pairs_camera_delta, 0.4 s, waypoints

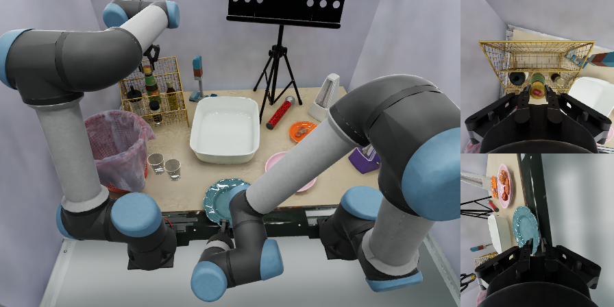R -14 242 861, 11 -8 99, -9 99 9, 22. L -334 -344 1121, 1 67 75, 97 -18 16, 31. Camera 867, -1 -67 -75

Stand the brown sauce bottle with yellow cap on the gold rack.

R: position x=+0 y=+0 z=+0 grip=-1 | L: position x=-2 y=+27 z=+21 rotation rx=-0.3 ry=-0.1 rz=-0.3 grip=-31
